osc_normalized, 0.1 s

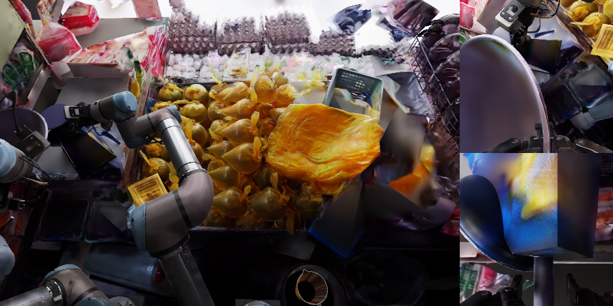R 628 482 237, -4 94 -34, -100 -4 0, 54. L 328 369 436, 33 47 -82, -48 -66 -57, 8. Camera 3 -206 1075, 51 6 -86, 3 -100 -5

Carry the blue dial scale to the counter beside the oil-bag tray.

[0.000, 0.000, 0.000, 0.000, 0.000, 0.000, 0.72, 0.000, 0.000, 0.000, 0.000, 0.000, 0.000, 1.00]
